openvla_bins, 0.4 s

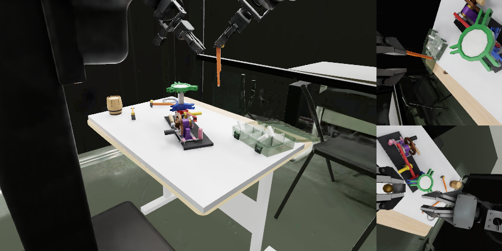R 118 -305 874, -60 55 57, 28 -52 80, 18. L 46 -303 949, 66 75 5, 34 -37 86, 26. Camera 402, 0 -92 -40

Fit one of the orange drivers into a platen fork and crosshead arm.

119 120 152 117 133 140 0 128 128 128 129 128 127 62
